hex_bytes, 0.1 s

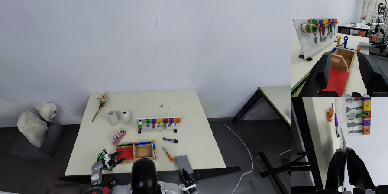R 238 1040 198, -29 4 95, 10 -99 8, 4. L -181 901 264, 90 -4 43, 43 -2 -90, 41. Camera 1076, -2 76 65, 100 3 0

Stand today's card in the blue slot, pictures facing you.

83686885D8288638C3FFF8008008008008008007BC
